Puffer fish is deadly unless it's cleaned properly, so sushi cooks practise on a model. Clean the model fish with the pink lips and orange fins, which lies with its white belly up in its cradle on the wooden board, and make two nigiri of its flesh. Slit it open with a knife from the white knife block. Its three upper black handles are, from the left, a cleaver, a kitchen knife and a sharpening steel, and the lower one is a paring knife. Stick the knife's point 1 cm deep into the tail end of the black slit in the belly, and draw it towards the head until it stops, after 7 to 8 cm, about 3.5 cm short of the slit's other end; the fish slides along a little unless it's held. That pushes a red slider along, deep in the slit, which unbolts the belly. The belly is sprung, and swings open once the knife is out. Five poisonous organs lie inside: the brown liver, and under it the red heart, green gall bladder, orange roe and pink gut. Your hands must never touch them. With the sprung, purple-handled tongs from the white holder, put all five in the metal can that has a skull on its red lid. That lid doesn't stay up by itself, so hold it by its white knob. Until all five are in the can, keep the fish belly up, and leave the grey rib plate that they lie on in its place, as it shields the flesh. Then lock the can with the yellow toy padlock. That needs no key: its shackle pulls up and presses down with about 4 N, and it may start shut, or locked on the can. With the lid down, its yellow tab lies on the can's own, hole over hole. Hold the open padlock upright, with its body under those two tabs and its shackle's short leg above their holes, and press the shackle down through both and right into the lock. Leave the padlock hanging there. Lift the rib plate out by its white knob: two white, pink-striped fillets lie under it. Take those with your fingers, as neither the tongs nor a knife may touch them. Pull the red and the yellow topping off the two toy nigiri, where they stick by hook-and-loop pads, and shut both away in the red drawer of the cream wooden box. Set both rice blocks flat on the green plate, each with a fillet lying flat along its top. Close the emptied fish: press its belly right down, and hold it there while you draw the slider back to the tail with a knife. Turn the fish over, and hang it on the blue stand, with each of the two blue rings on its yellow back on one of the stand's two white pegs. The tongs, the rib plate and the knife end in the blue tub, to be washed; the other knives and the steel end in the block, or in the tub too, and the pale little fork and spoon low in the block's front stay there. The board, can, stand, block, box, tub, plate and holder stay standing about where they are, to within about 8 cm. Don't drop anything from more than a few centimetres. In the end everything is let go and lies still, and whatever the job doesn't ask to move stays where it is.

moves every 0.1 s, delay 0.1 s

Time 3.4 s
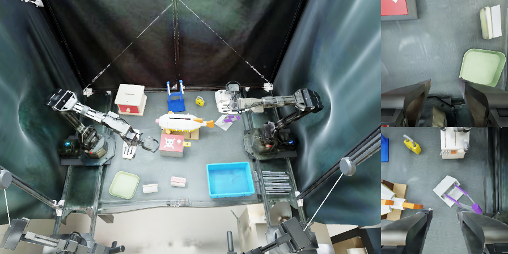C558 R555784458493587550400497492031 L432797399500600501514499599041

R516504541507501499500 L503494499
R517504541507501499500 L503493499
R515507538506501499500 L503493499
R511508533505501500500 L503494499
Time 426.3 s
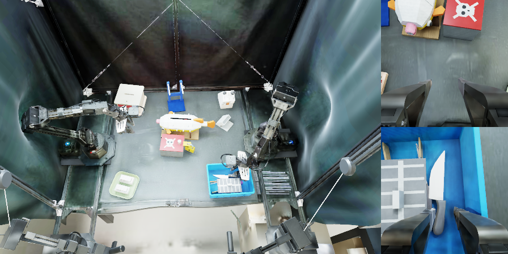C558 R557822385455589500500501400024 L429798435546589503493500600040

R503434496 L501500502
R488441505498499499527 L501500502
R474448513497498499527
R463466519496499500515 L501500502
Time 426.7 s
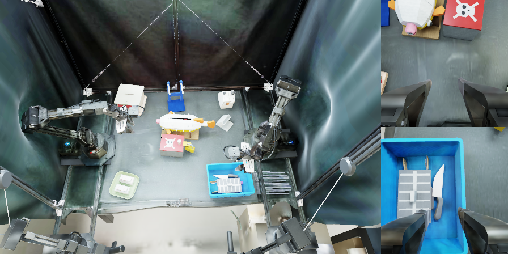C558 R554800388457590498505500400049 L429798435546589503493500600040

R460479519495500500500 L501500502
R461487516495499500500 L501500502
R471490509495500501500 L501500502
R470491509495500501500 L502499501
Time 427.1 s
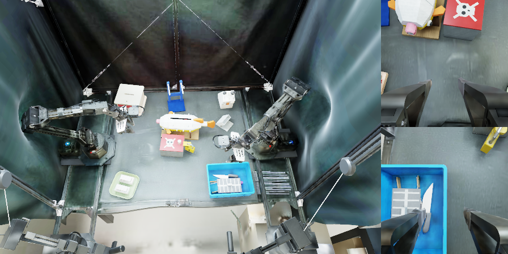C558 R544796396457590494506497400050 L429798435546589503493500600040

R467491511496497501500 L501499502
R460490517495498501500
R469492511496500501500
R471491513494500501500
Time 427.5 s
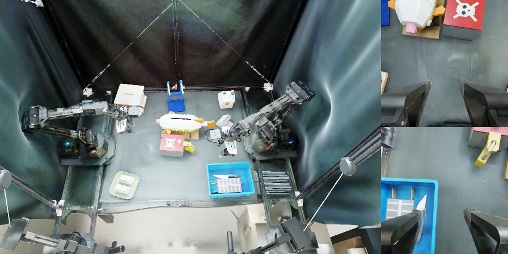C558 R534794402458590489511493401050 L429798436546589503493500600040

R469491517493497500500
R464490527491499501500
R472491519493501501500
R478491521490500501500 L502498501
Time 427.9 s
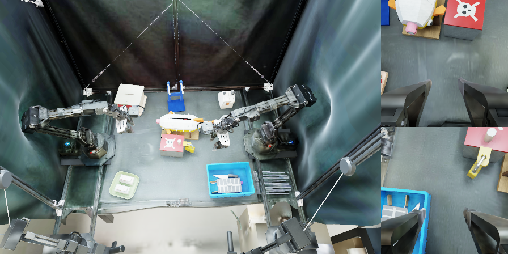C558 R527792410459589482514487402050 L429798436545589503493500600040

R480491524488497500500
R478490536486499500500
R482492526489501500500 L501498500
R488492526488499500500 L501498500
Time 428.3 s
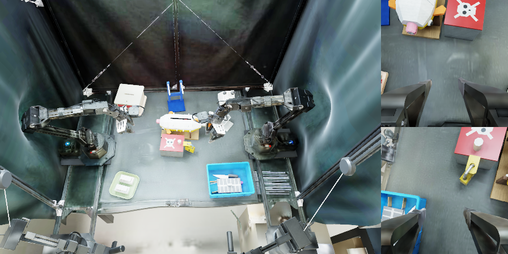C558 R523790420460587469519475405050 L429798436545589503493500600040

R492492528486497500500
R494492537485498500500
R497492539483499500500
R500492538482498500500
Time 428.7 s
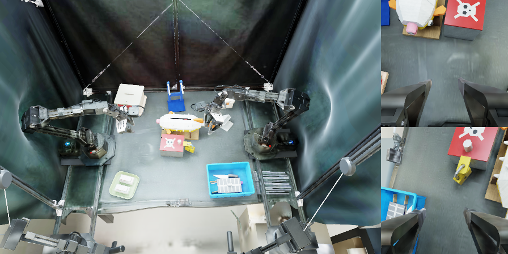C558 R524789430463581453525460412050 L429798436545589503493500600040

R501493535484498500500
R503493536483498500500
R504493538483497500500
R503494535484498500500
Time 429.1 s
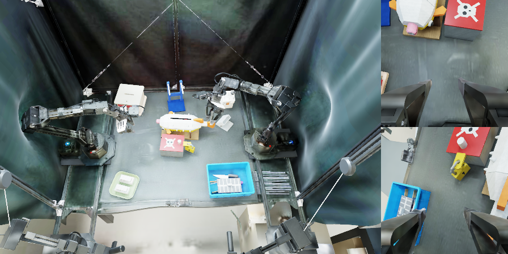C558 R527787442467570437528443423050 L429798436545589503493500600040

R503498534483498498500
R503501534481496496500
R503505530480495493500
R503509526480496490500
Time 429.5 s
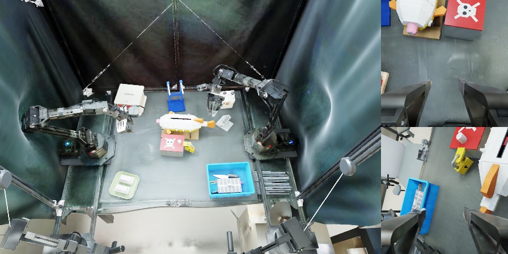C558 R531789453476554420526424441050 L429798436546589503493500600040

R501514519481496489500
R500516514481496487500
R499518511482496486500
R498519510483496486500
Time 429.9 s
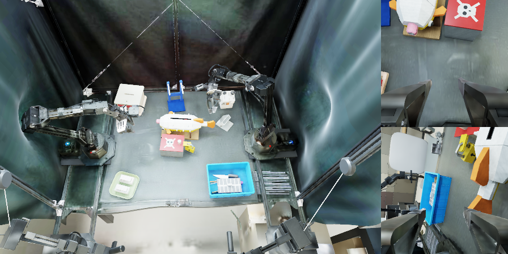C558 R532794457487539409517410459050 L429798436546589503493500600040

R498520509483495486500
R497521508483495486500
R492522506487496490500
R488521503491497494500
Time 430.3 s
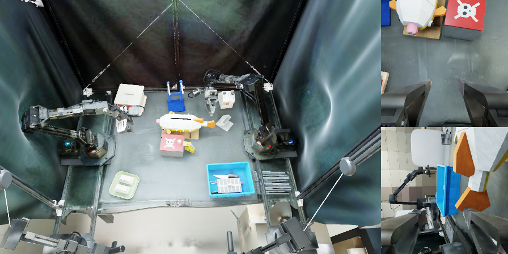C558 R532801460497521402502402478050 L429798436546589503493500600040

R486517500494498497500
R489511499497499498500
R490508500
R489507500
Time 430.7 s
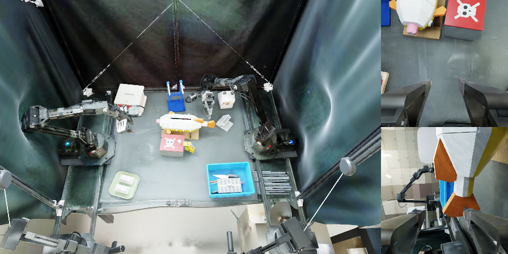C558 R530806460500517401499401483050 L429798436546589503493500600040

R489508499
R490507499
R491506499
R491505499
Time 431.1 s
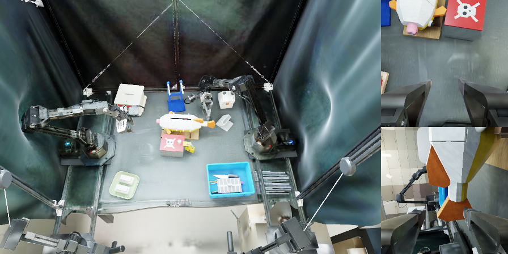C558 R528809459500516401499401484050 L429798436546589503493500600040

R491505499
R491505499
R492504500
R493502500
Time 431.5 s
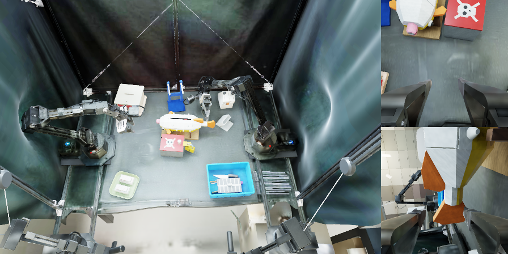C558 R527810459500516401499401484050 L429798436545589503493500600040

R494500500
R495500500
R495501500
R495500499
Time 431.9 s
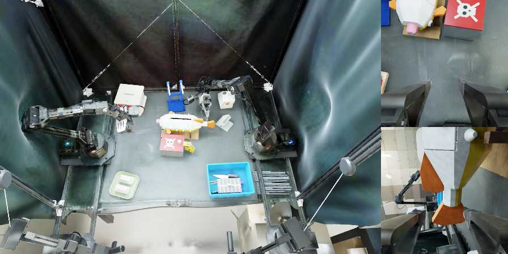C558 R526811459500516401499401484050 L429798436545589503493500600040

R496500499
R496500500
R497500501
R497500500
R497500500
R497500500
R497499500
R497500500
R497500500
R497499500
R497500500
R497499500
R497500499
R498500500
R497499500
R497500500
R497499500
R497500500
R497500500
R497500499
R495503497
R493507494
R493509491
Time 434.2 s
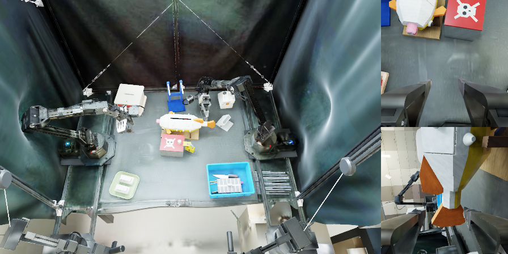C558 R525812459500517401499401483050 L429798436546589503493500600040

R493508489
R496506487
R498504487
R499502488
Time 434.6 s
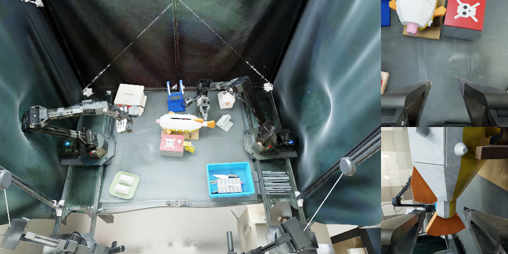C558 R524814455500517401498401483050 L429798436546589503493500600040

R499501492
R499499493
R499499493
R499498492
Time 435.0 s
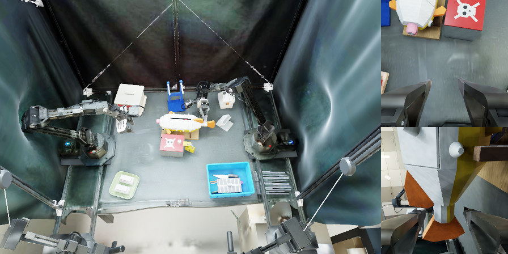C558 R524815453500516401498401484050 L429798436546589503493500600040

R499498491
R499497492
R498497494
R497496494
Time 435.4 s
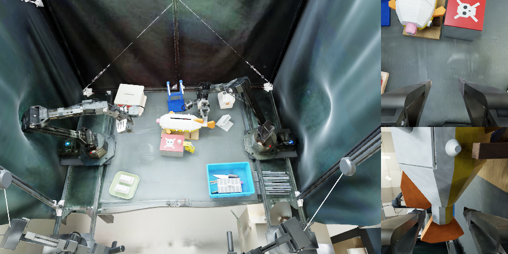C558 R524815452500516401498401484050 L429798436546589503493500600040

R498497494
R498497496
R498497497
R499497499
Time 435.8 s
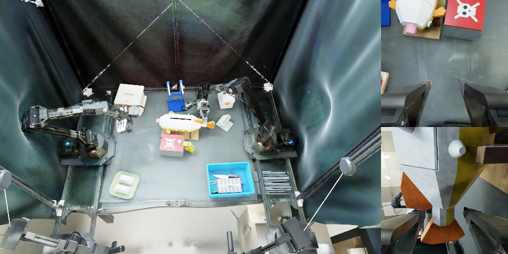C558 R523815451500516401498401484050 L429798436546589503493500600040

R500497499
R499497500
R499498500
R500497500
R499497500
R499497499
R499497500
R499497500
R499497500
R499497500
R500498500
hold
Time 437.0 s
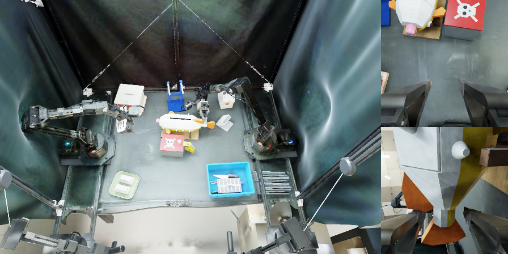C558 R523815451500517401499401483050 L429798436546589503493500600040

hold
hold
hold
R500500500500500501460
R500500500500500500460
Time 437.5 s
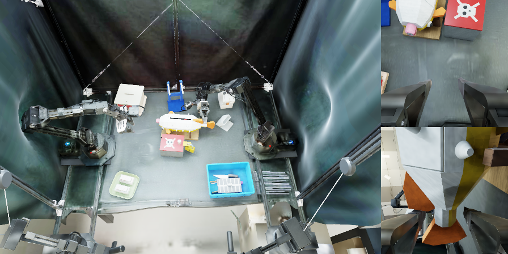C558 R523815451500517401500401483033 L429798436546589503493500600040

R500500500500500500464
R500500500500500500472
R500500501500501500472
R500500500500500500472
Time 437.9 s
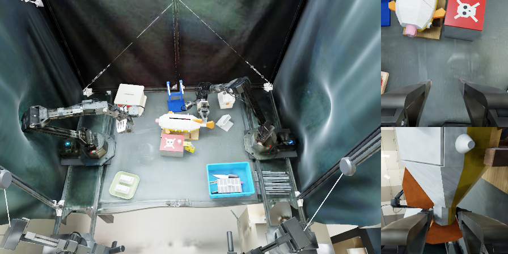C558 R523815451500517401500401483029 L429798436546589503493500600040

R501490500
R503481499500500502490
R506472497500500505490
R507468495500500507490
R506466493503501511490
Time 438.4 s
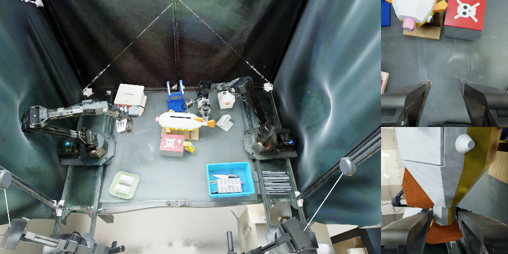C558 R525807449500518402503402482029 L429798436546589503493500600040

R504466492507501514490
R499470495512502514490
R495476497516503513490
R493480499519504512490
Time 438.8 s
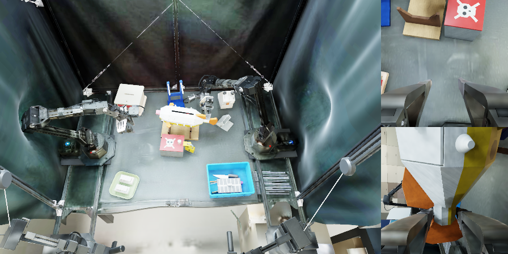C558 R525796447493533406519408466029 L429798436546589503493500600040

R492481499520504512490
R492482501520504511490
R491483501520504510490
R491483502520506509490
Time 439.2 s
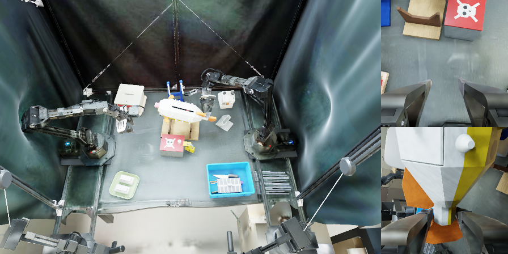C558 R523790447485552416527420446029 L429798436546589503493500600040

R491484501520507508490
R490485502520508508490
R490486503520508507490
R490487503520509506490
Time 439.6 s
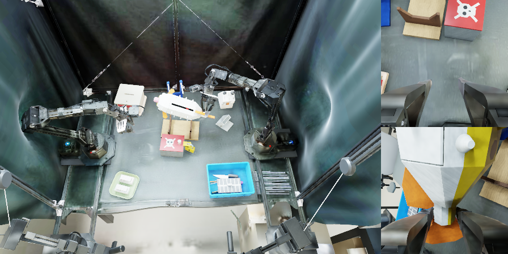C558 R520784447472571436529442424029 L429798436546589503493500600040

R490488503519510506490
R489490504519510506490
R489491506519511505490
R489493507520512505490
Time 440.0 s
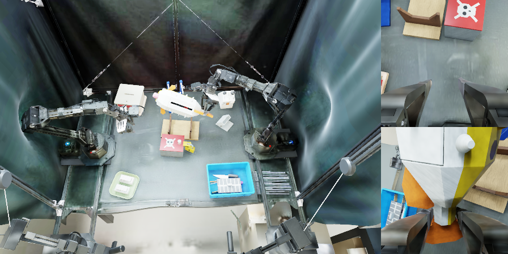C558 R518780448462581455523462411029 L429798436546589503493500600040

R490494508520512504490
R490496508519512504490
R490497510520512503490
R490498511520512503490
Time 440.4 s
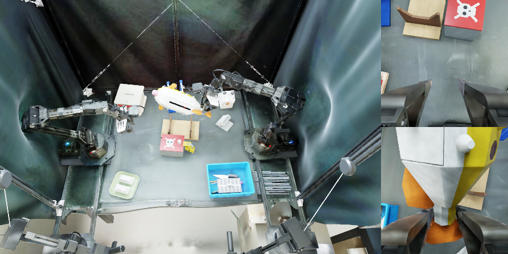C558 R516778450454587485510489401029 L429798436546589503493500600040

R490499511520512502490
R491502513520512501490
R491503513521511501490
R491504514521511501490
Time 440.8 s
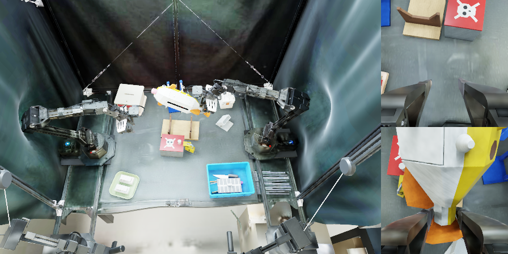C558 R515778453454588510497509400029 L429798436546589503493500600040

R492505515521511500490
R493507515522511499490
R493509516522510498490
R493513515522509497490
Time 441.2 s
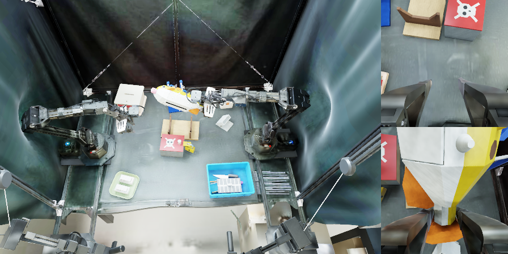C558 R515779457458583537484533407029 L429798436546589503493500600040

R494514516522510496490
R495515516523509496490
R495515516523509495490
R495515517523508495490
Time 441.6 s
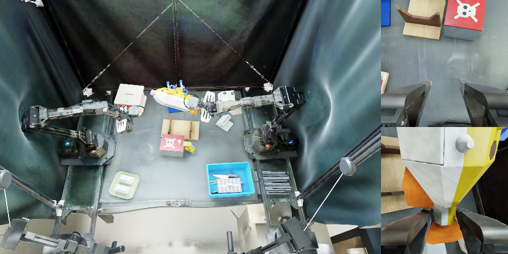C558 R515784462468573561477556421029 L429798436546589503493500600040

R497516517523508494490
R497516517523506494490
R497517516523506494490
R497517516523505494490
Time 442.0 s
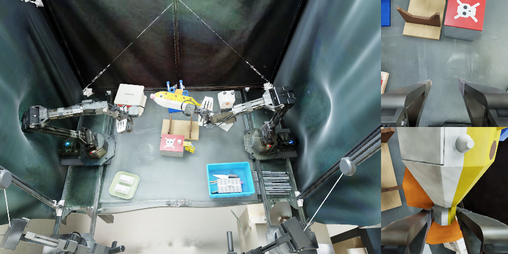C558 R517789467480557580476576440029 L429798436546589503493500600040

R499517516524505493490
R499517515524504493490
R499516515524503493490
R499516515523502493490
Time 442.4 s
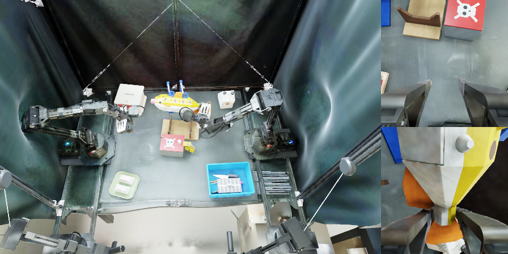C558 R518795473491533594484593466029 L429798436546589503493500600040

R499516515523501492490
R500516516523500492490
R501517518523500492490
R500514520519501494490
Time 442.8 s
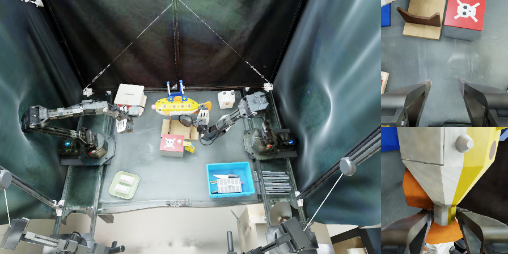C558 R519800477494509599496599490029 L429798436546589503493500600040

R499512522516501495490
R499507516510500498490
R497504515506499501490
R496503514504499502490
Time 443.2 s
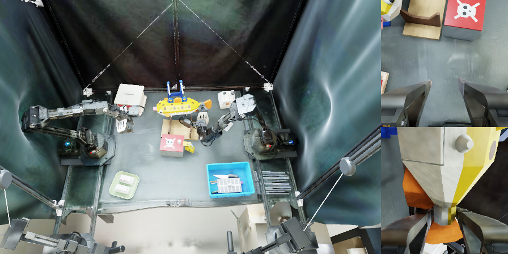C558 R519802482494499600500600501029 L429798436546589503493500600040

R497504514503499501490
R497503511
R497504509
R496504509
